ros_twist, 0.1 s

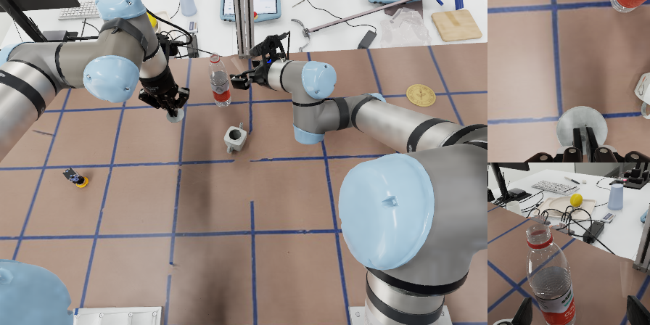R 771 15 189, 62 59 -51, 64 -76 -9, 88. L 613 207 212, 0 0 -100, -5 -100 0, 8. Camera 179 -16 810, 41 4 -91, -1 -100 -5

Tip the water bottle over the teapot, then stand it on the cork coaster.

right_twist: {linear: {x: -0.022, y: 0.042, z: -0.038}, angular: {x: 0.04, y: -0.25, z: 0.14}}
right_gripper: {position: 0.088}
left_twist: {linear: {x: 0.000, y: 0.000, z: 0.000}, angular: {x: 0.00, y: 0.00, z: 0.00}}
left_gripper: {position: 0.000}
